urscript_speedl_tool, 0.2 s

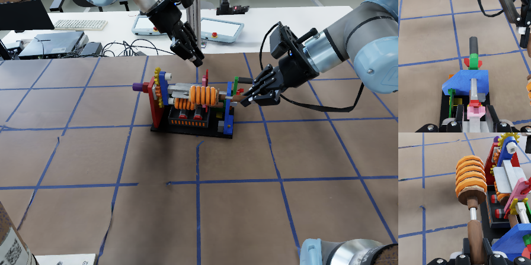R 113 392 446, -68 72 10, 15 0 99, 18. L -10 351 575, 57 81 -11, -15 -3 -99, 29. Camera 612, -2 76 65, 100 2 0

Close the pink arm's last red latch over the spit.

speedl(in_tool([0.000, 0.000, 0.000, 0.00, 0.00, 0.00]), a=5) # right
rq_move(254) # right
speedl(in_tool([-0.003, -0.002, 0.080, -0.02, 0.01, 0.00]), a=5) # left
rq_move(169) # left
